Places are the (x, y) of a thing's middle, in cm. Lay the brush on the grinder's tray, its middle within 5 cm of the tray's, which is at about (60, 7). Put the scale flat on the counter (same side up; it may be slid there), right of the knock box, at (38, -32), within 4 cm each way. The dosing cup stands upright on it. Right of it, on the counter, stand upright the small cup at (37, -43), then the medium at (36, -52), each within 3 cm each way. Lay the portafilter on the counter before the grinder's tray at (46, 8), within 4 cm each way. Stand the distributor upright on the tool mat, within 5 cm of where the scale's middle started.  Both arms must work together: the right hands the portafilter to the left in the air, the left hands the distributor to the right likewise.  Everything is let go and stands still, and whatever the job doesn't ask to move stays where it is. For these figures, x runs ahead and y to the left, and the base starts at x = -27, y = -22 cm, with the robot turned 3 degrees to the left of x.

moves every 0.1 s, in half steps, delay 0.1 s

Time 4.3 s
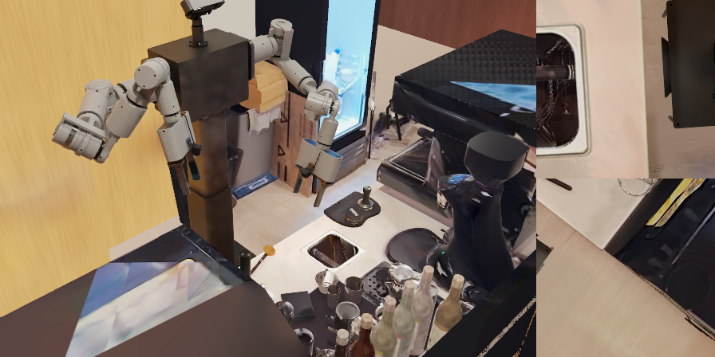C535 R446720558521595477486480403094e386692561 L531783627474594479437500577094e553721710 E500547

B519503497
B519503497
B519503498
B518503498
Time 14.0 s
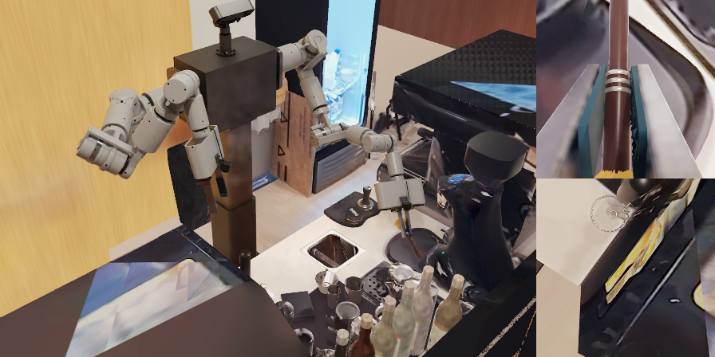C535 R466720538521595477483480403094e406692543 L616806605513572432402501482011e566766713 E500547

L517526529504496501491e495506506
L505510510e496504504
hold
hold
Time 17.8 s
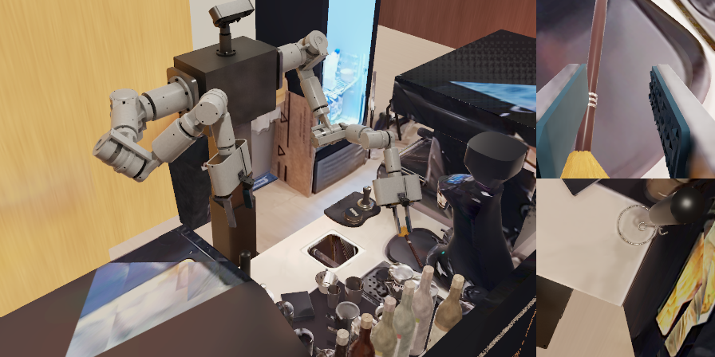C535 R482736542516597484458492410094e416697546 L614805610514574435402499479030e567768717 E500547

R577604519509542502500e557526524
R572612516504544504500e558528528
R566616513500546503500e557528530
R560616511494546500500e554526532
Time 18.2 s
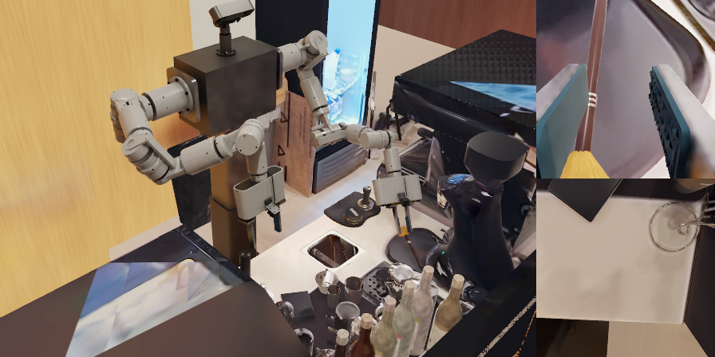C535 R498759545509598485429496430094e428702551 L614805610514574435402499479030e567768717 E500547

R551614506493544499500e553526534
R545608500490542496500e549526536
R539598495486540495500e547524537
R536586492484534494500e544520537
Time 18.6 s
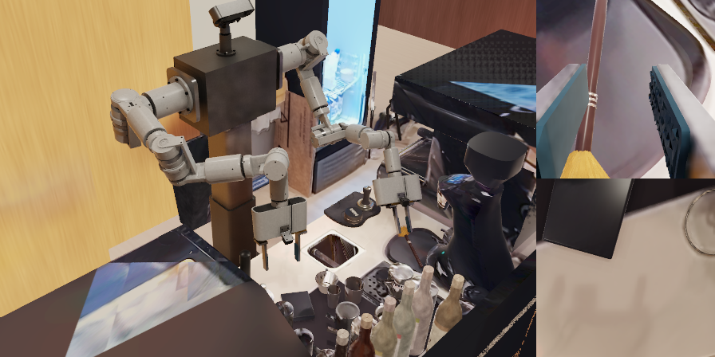C535 R509783545504597475409494460094e439708558 L614805610514574435402499479030e567768717 E500547

R533574490485528492500e540518536
R529560489485524492500e533516532
R525546487487520491500e527514530
R521534489488514492500e520510523
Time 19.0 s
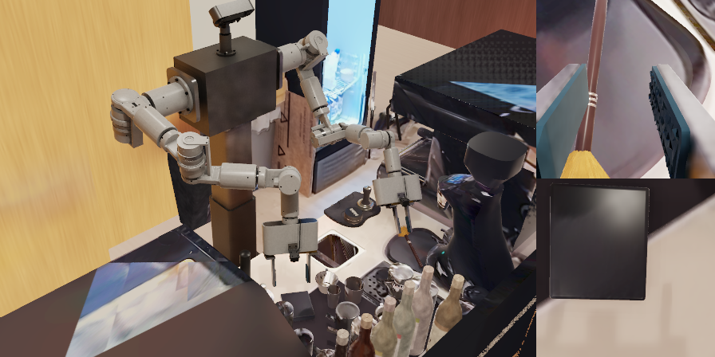C535 R516799542503593464402496482094e447712566 L614805610514574435402499479030e567768717 E500547

R515524492490510493500e515506516
R508512497496506496500e508504510
R503504500e503502503
hold
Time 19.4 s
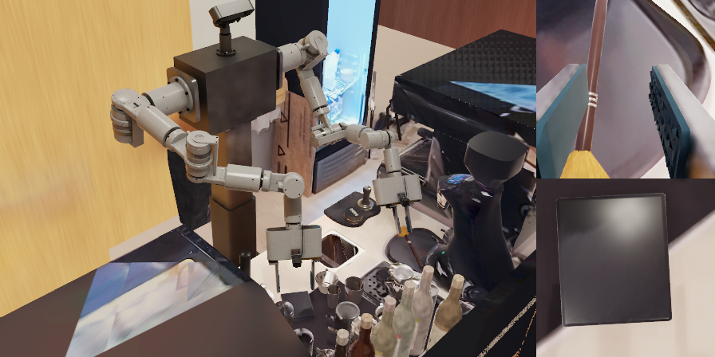C535 R518803541504591458401499489094e450713569 L614805610514574435402499479030e567768717 E500547

hold
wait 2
R503510500499498499500
R505520497499496499500
R507524498500496500500
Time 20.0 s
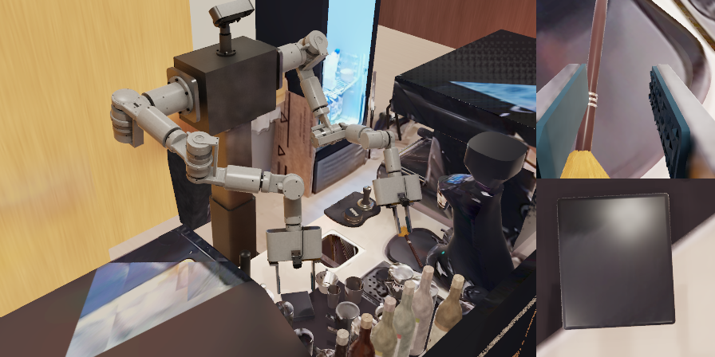C535 R519805540505591458401500488094e450714569 L614805610514574435402499479030e567768717 E500547

R504524498500496500500
R506522500
R504524498500496500500
R504524498
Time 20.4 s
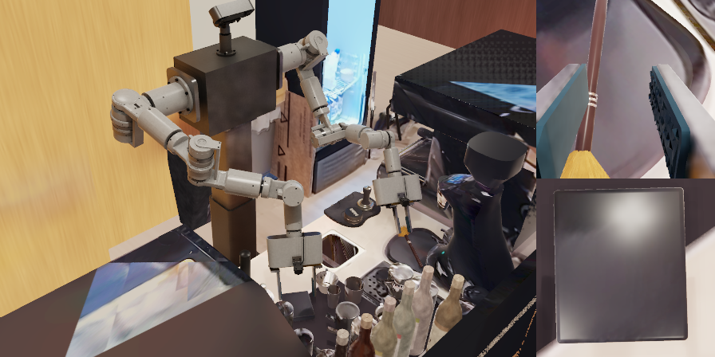C535 R520810540506591458401500485094e450717570 L614805610514574435402499479030e567768717 E500547

R503524497
R501524496
R501524496
R501524496
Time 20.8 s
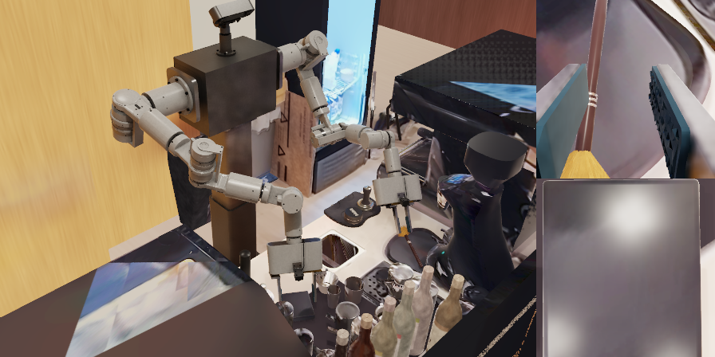C535 R520815538506590458401499484094e451720572 L614805610514574435402499479030e567768717 E500547

R500524497
R500512500500500500460
R501502501500500500460
R500500500500500500460
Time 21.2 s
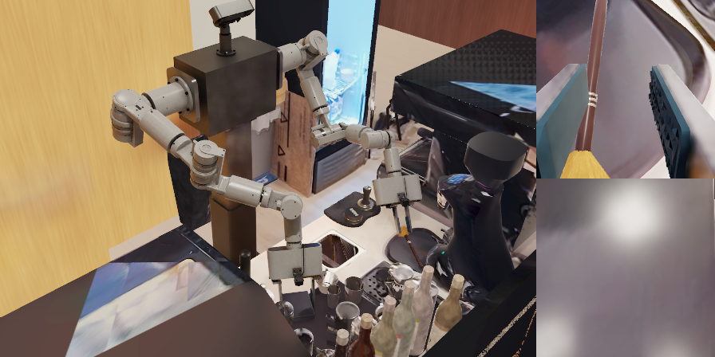C535 R520819538506590458401499484087e451722574 L614805610514574435402499479030e567768717 E500547

R500500500500500500460
R500500500500500500460
R499480507
R498462514
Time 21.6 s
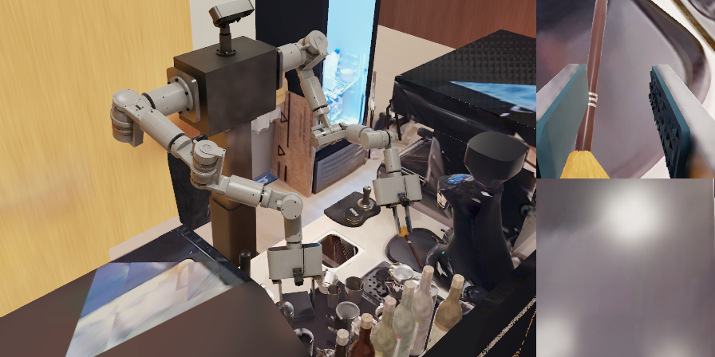C535 R520818538506590458401500484087e451721573 L614805610514574435402499479030e567768717 E500547

R494450543
R491446570
R488444576
R487442577
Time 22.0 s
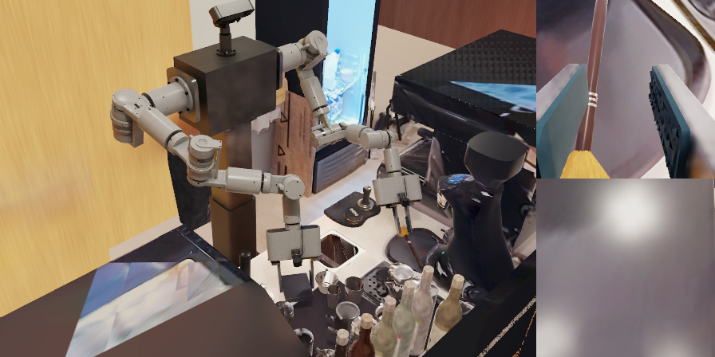C535 R519808550507591458401500484087e450716570 L614805610514574435402499479030e567768717 E500547

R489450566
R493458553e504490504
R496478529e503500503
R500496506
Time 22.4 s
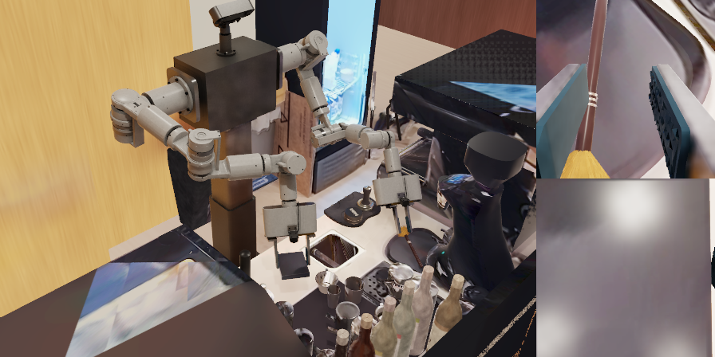C535 R518798563507591458401500484081e451712570 L614805610514574435402499479030e567768717 E500547

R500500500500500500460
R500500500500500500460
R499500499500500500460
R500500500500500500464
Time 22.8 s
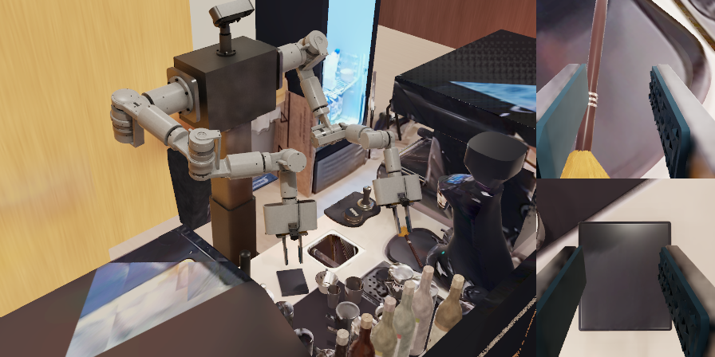C535 R518797564507591458401500484029e451712570 L614805610514574435402499479030e567768717 E500547

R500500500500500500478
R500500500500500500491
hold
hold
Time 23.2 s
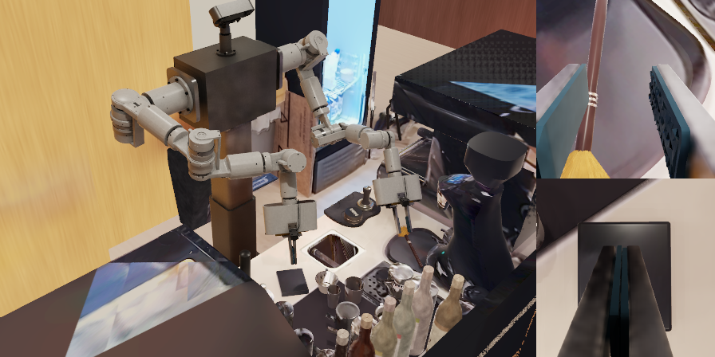C535 R518797564507591458401500484000e451712570 L614805610514574435402499479030e567768717 E500547

R499504504500500500540
R499508507500500500540
R499506504500500500540
R499504504500500500540
R499506507500500500540
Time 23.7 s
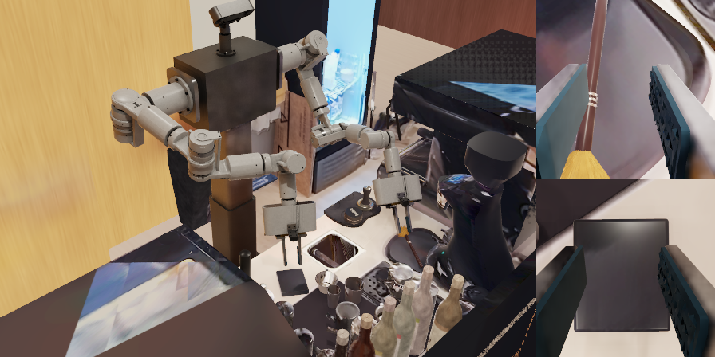C535 R517799564507591458401500484042e451713570 L614805610514574435402499479030e567768717 E500547

R497506506500500500540
R499506504500500500532
R499504504500500500519
R500502503500500500505
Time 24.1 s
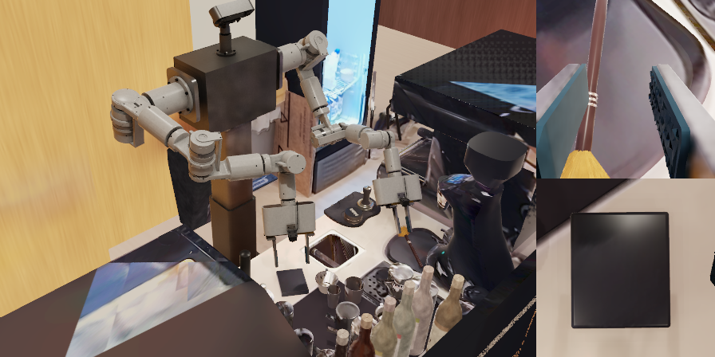C535 R517800565507591458401500484091e451714571 L614805610514574435402499479030e567768717 E500547

R500502503
R499504504
R499504504
R500504503
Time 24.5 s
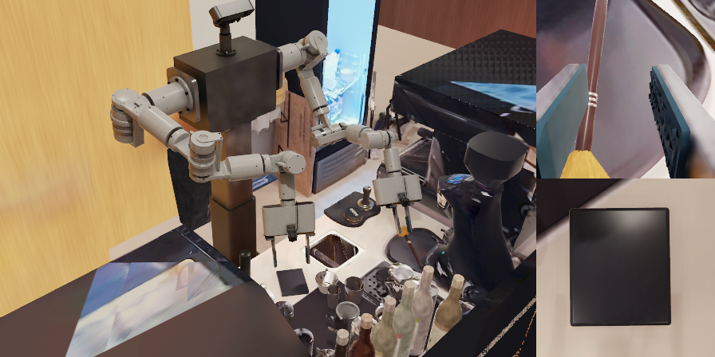C535 R516801566507591458401500484094e451714571 L614805610514574435402499479030e567768717 E500547

R499504501
R499504501
R500502503
R500502503
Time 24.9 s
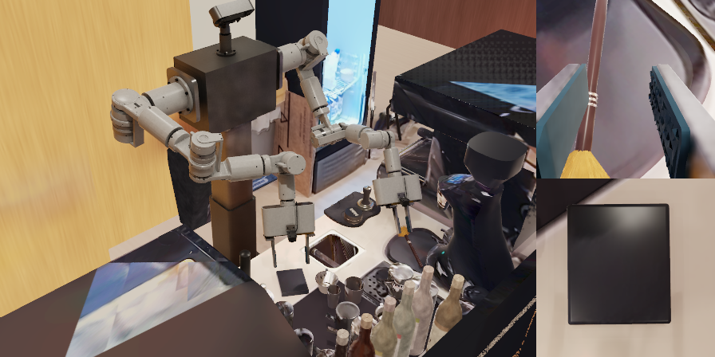C535 R516801566506590458401500484094e451715571 L614805610514574435402499479030e567768717 E500547

R500502503e499512501
R499504504e499514501
R499504504
R499502501
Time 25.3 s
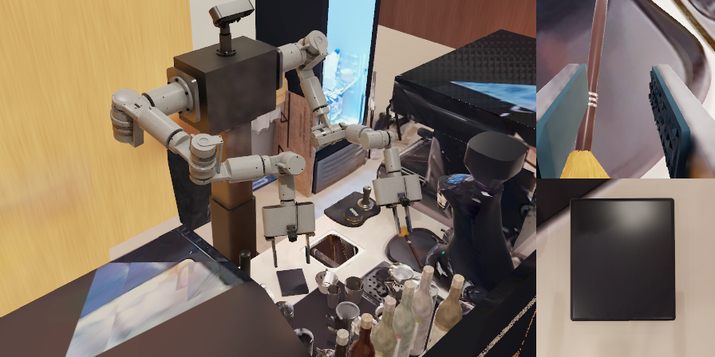C535 R517802567507590458401500484094e451717572 L614805610514574435402499479030e567768717 E500547

R499502501
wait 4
R501510499
R503520497501500501500
R501522496
R500522497
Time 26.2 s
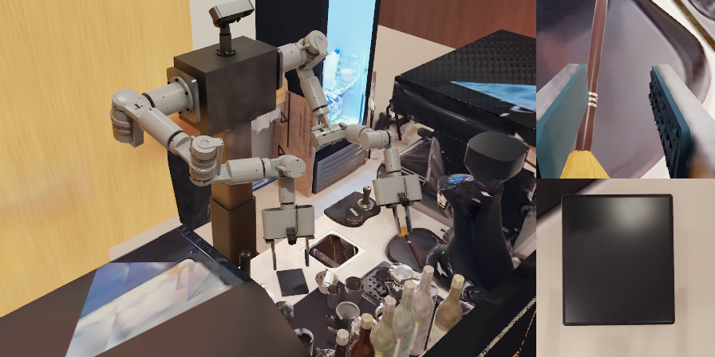C535 R516805567506591458401499484094e451718572 L614805610514574435402499479030e567768717 E500547

R500522497
R501524496
R501524496
R501522499
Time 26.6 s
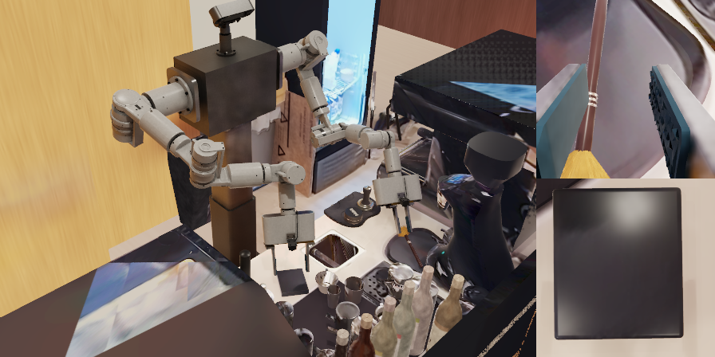C535 R516810566506591458401499485094e451721573 L614805610514574435402499479030e567768717 E500547

R501522496
R501522496
R500522497
R500524497
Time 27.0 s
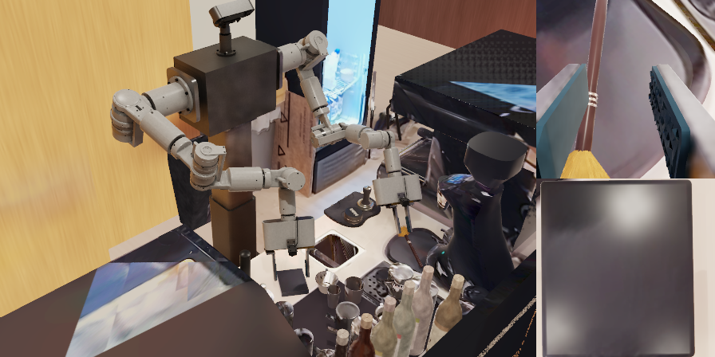C535 R517815565506591458401499485094e451724574 L614805610514574435402499479030e567768717 E500547

R501522496
R501522496
R501512499501500501460
R500502500501500501460
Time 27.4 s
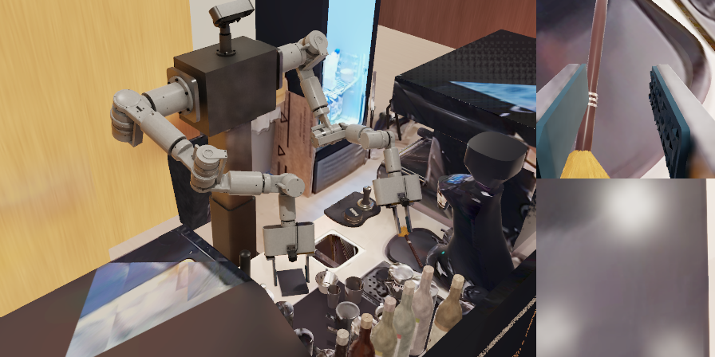C535 R517820564506591459401499484090e451726575 L614805610514574435402499479030e567768717 E500547

R500500500500500500460e496510502
R500500500500500500460e496510502
R499500501500500500460
R499486504
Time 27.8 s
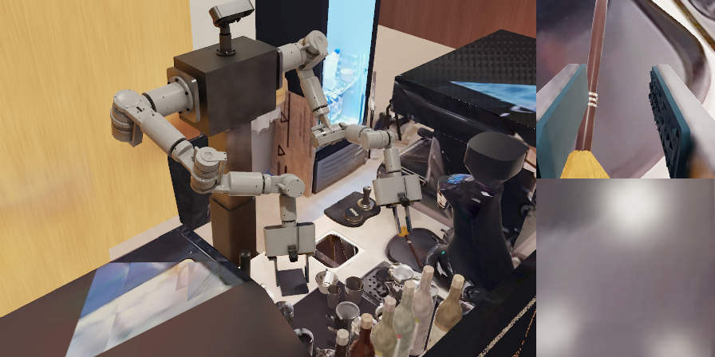C535 R517820564506591459401499484087e451727576 L614805610514574435402499479030e567768717 E500547

R500470508
R499474516500494500490
R497486521500490500490
R496490523499492499490
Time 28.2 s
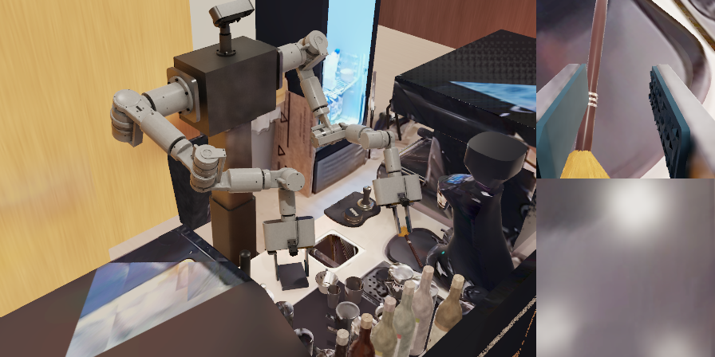C535 R517816568507591460402499480087e451725575 L614805610514574435402500479030e567768717 E500547

R497490524499492499490
R498490523500492500490
R499492516
R498492514500496500490
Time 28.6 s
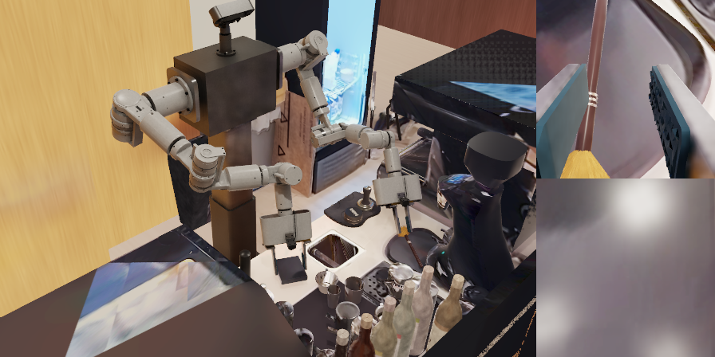C535 R516814573510591460403499475087e450725574 L614805610514574435402499479030e567768717 E500547

R498492517500494500490
R499492516500494500490
R499492513
R499494513499496499490
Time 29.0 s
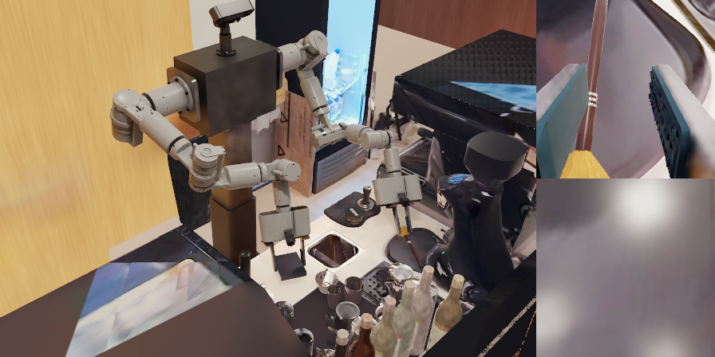C535 R515813576511591460404499471087e450725574 L614805610514574435402500479030e567768717 E500547

R499494513e494512500
R499494510500496500490e494512500
R500496508
R502494507500498497490
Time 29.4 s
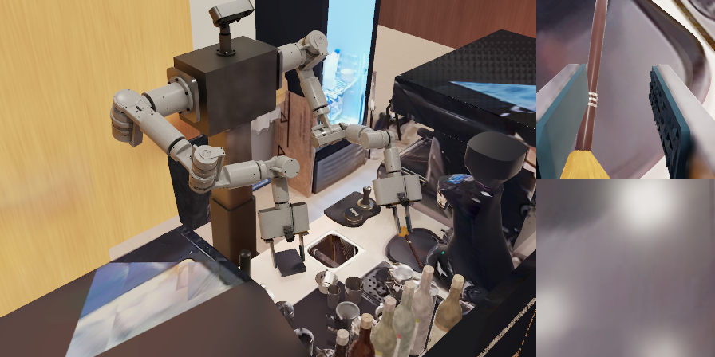C535 R515812579512591460405499468087e450725574 L614805610514574435402500479030e567768717 E500547

R500494508500498497490
R500496503
R500496503500498500490
R500496506
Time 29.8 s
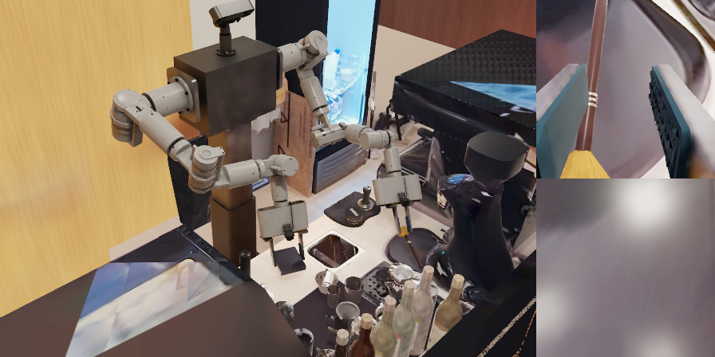C535 R515812581513591461406499467087e450725574 L614805610514574435402500479030e567768717 E500547

R502496504
R502496504500498500490
R502496504
R502496504
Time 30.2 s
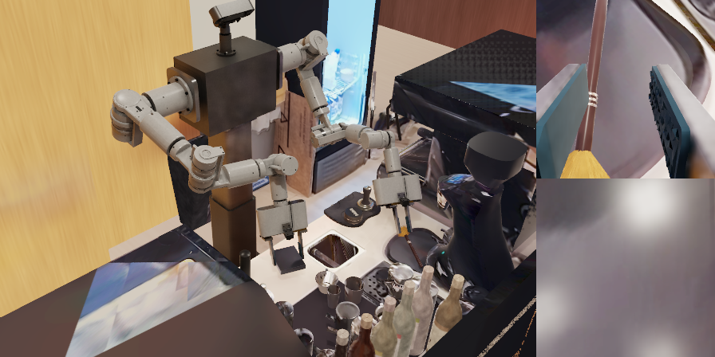C535 R514812581513591461406499466087e450725574 L614805610514574435402500479030e567768717 E500547

R500496503499498499490
R501496501
R501496501
R502496504
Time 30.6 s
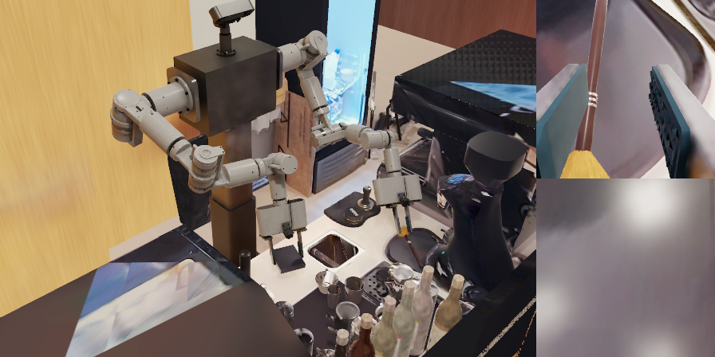C535 R514811582514591461407499464087e450725574 L614805610514574435402500479030e567768717 E500547

R502496504500498500490
R502496504e494512500
R502496504e494514500
R500496503
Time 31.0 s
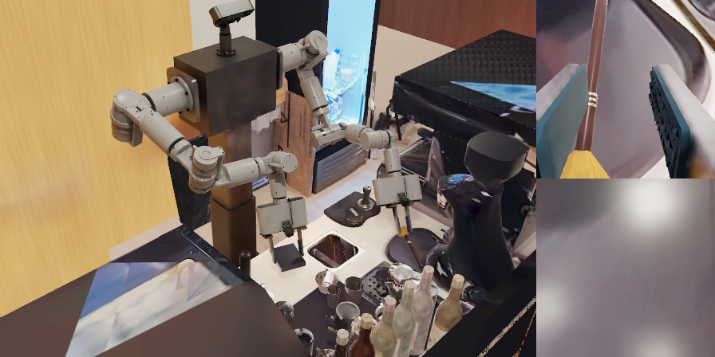C535 R514811583514591461407498463087e450726574 L614805610514574435402500479030e567768717 E500547

R500496500
R503496500
R504498498
hold
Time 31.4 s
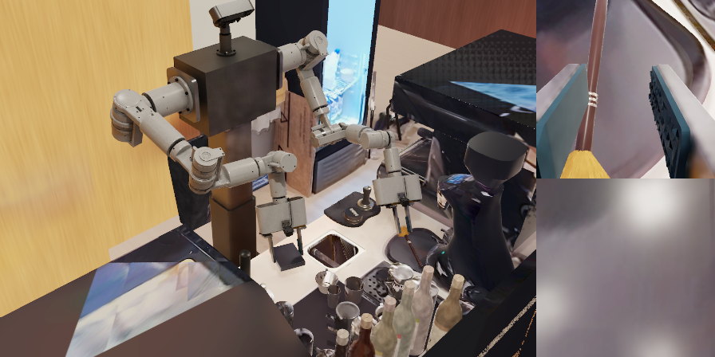C535 R514810584514591461407498463087e450727574 L614805610514574435402500479030e567768717 E500547

hold
hold
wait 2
R500508500500498497490
R500518500498496496490
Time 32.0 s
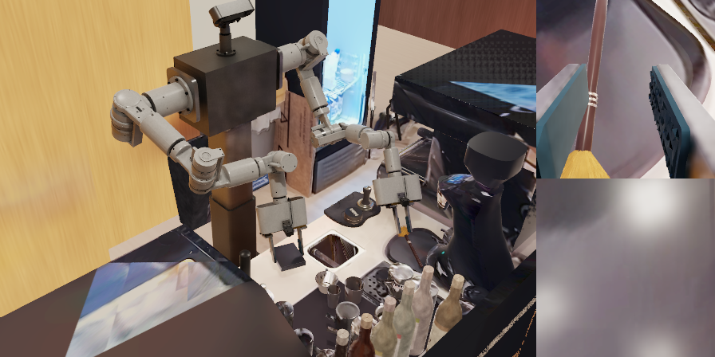C535 R515810584514591461407499463087e450727574 L614805610514574435402500479030e567768717 E500547

R499522499
R499520501
R499520501
R500522500
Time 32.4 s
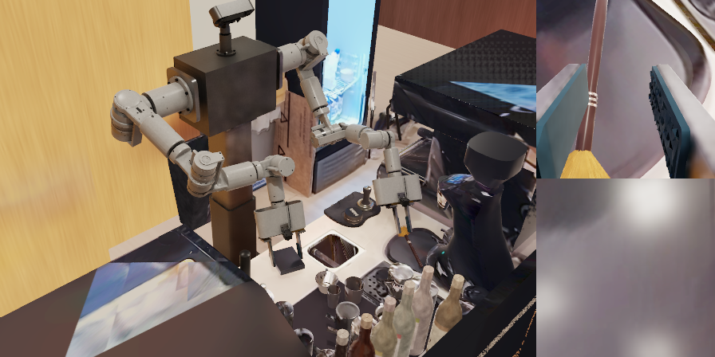C535 R514815583516590460408499462087e449730574 L614805610514574435402500479030e567768717 E500547

R500518500
R500516500
R501510501
R501506501
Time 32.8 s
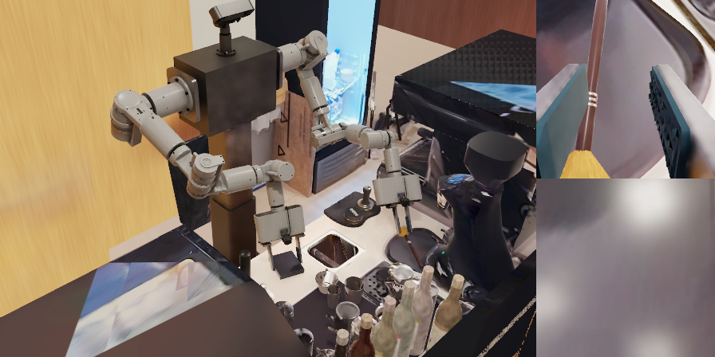C535 R514819583515590460407499462087e448732575 L614805610514574435402500479030e567768717 E500547

R500504500500500500514
R500502500500500500508
R500500500500500500506
hold
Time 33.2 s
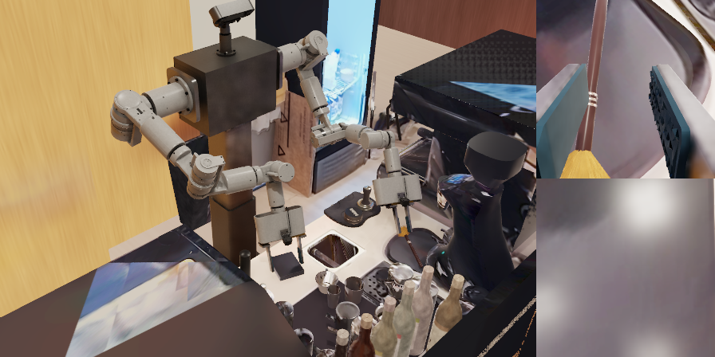C535 R514819583515590460407499462096e448732575 L614805610514574435402500479030e567768717 E500547

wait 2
R500476500
R500454500
R501430499
R500414500
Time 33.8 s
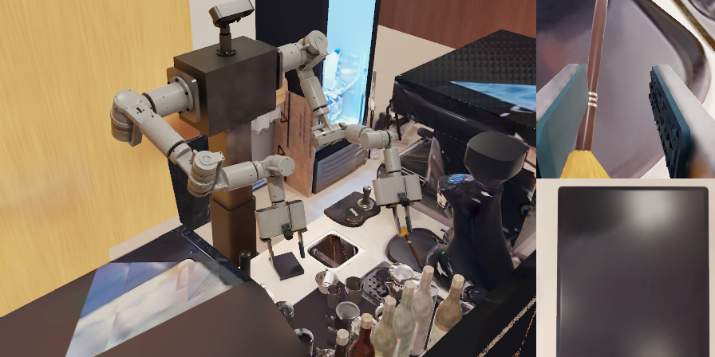C535 R515812584517590460408500461095e449728574 L614805610514574435402500479030e567768717 E500547

R501420499
R501432499
R501464499e501490496
R500492497e497504500
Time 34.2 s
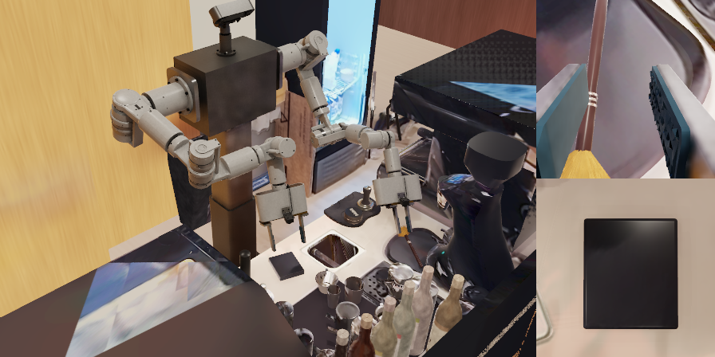C535 R515797584517590461408501462095e450720572 L614805610514574435402500479030e567768717 E500547

hold
hold
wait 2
R504504487499500499500e497498497
R511516446488500495500e492492488
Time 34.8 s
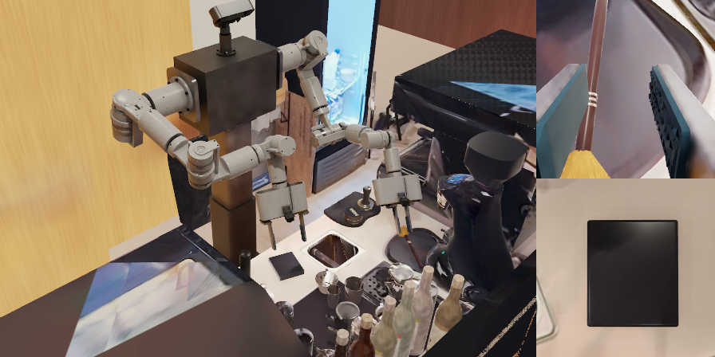C535 R515797584517590461408501462095e450720571 L614805610514574435402500479030e567768717 E500547

R517528394477500490500e485484478
R520528352467498486500e477476469
R517520319461492486500e473470465
R511506308460488488500e470466462
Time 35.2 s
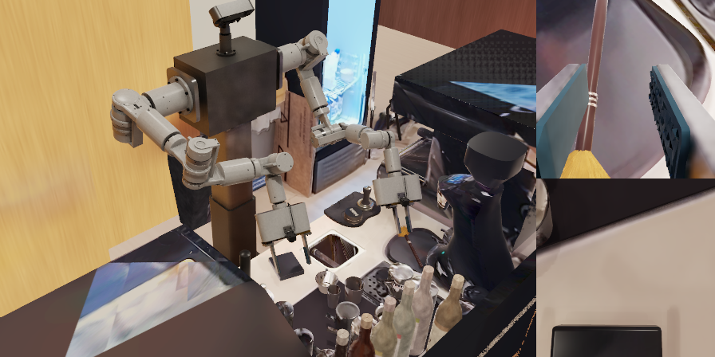C535 R519802558524579444408500460095e446717566 L614805610514574435402500479030e567768717 E500547

R501494313461486492500e471466466
R496484337466484496500e473468470
R491480376474486499500e478474477
R493486427486490501500e485482487
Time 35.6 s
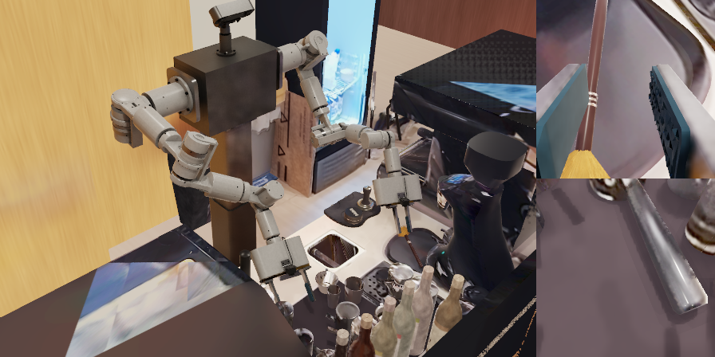C535 R519801520535560428413493451095e441710560 L614805610514574435402500479030e567768717 E500547

R499494472e496492496
R501498496
hold
hold
